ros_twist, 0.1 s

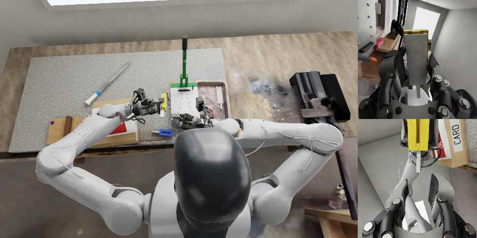R 353 71 207, 38 91 -17, -26 -7 -96, 34. L 441 117 181, 21 -98 1, 25 7 97, 34. Camera 57 57 1015, 34 -1 -94, -6 -100 -1

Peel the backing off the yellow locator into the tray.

right_twist: {linear: {x: 0.037, y: 0.094, z: -0.018}, angular: {x: 0.01, y: 0.06, z: 0.00}}
right_gripper: {position: 0.034}
left_twist: {linear: {x: 0.000, y: 0.004, z: -0.006}, angular: {x: 0.00, y: 0.00, z: 0.00}}
left_gripper: {position: 0.022}
